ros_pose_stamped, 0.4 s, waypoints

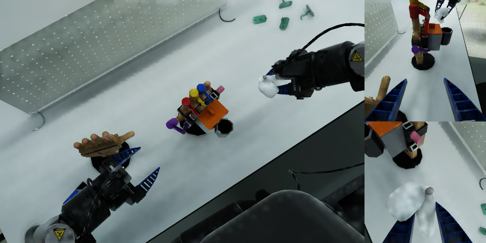R 309 -352 150, 35 45 -82, 87 -47 11, 35. L 301 50 167, 19 -89 -41, -98 -21 2, 67. Camera 189 9 1055, 17 -10 -98, -53 -85 0
right_pose: {position: {x: 0.3094, y: -0.3516, z: 0.1504}, orientation: {x: -0.812, y: -0.504, z: -0.278, w: 0.102}}
right_gripper: {position: 0.0351}
left_pose: {position: {x: 0.3013, y: 0.0498, z: 0.1671}, orientation: {x: 0.657, y: -0.523, z: 0.417, w: 0.348}}
left_gripper: {position: 0.0674}

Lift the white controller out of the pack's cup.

right_pose: {position: {x: 0.3335, y: -0.4397, z: 0.0936}, orientation: {x: -0.818, y: -0.557, z: -0.135, w: -0.050}}
right_gripper: {position: 0.0286}
left_pose: {position: {x: 0.3261, y: -0.0289, z: 0.1642}, orientation: {x: 0.676, y: -0.535, z: 0.397, w: 0.316}}
left_gripper: {position: 0.0672}
